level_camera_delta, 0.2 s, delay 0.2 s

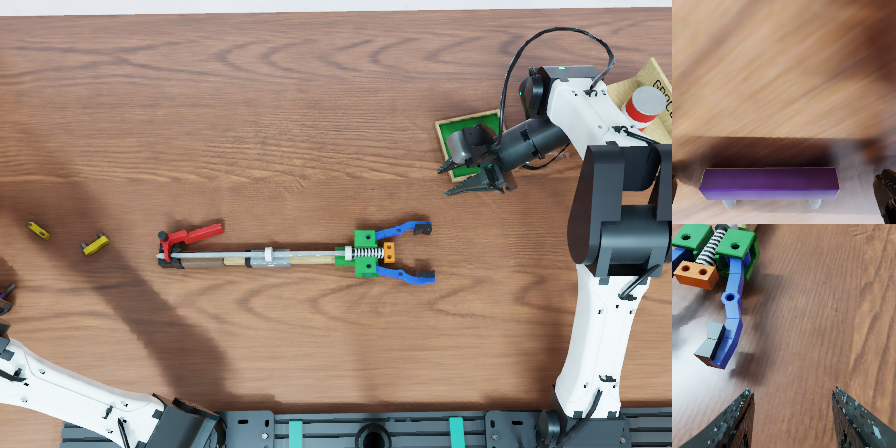R 150 830 363, -80 57 -20, -26 -3 96, 37. L -611 890 206, 16 97 20, -78 0 63, 93. Camera 905, -3 94 33, 100 4 0

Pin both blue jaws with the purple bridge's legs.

R500500500500500500501 L500500500500500500458
